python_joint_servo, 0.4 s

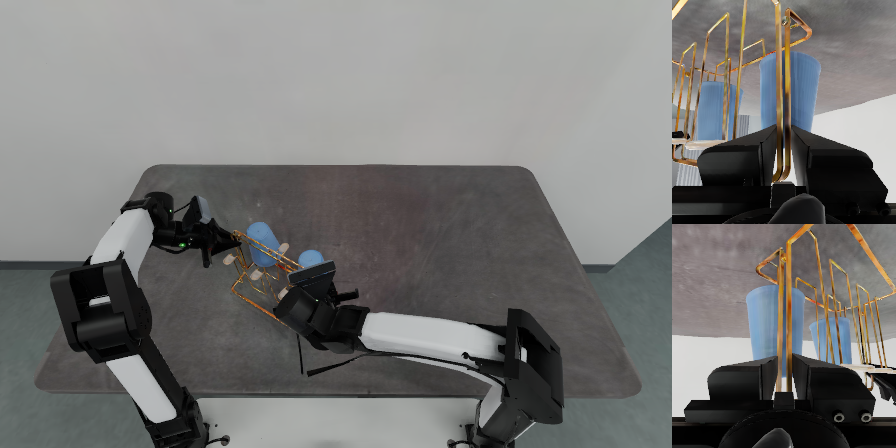R joints 69 99 70 -20 44 38, 269 59 167, 82 20 -54, -23 97 1, 14. L joints 14 104 83 -60 57 79, 389 251 164, 27 -79 -55, 94 35 -4, 12. Camera -93 2 823, 63 1 -78, 1 -100 0
right.servo_j([1.196, 1.728, 1.230, -0.344, 0.771, 0.660])
right.gripper.move(0.014)
left.servo_j([0.252, 1.817, 1.455, -1.043, 0.995, 1.374])
left.gripper.move(0.012)

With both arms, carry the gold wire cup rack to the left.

right.servo_j([1.232, 1.868, 1.332, -0.329, 0.805, 0.695])
right.gripper.move(0.000)
left.servo_j([0.347, 1.915, 1.514, -1.165, 1.035, 1.593])
left.gripper.move(0.000)
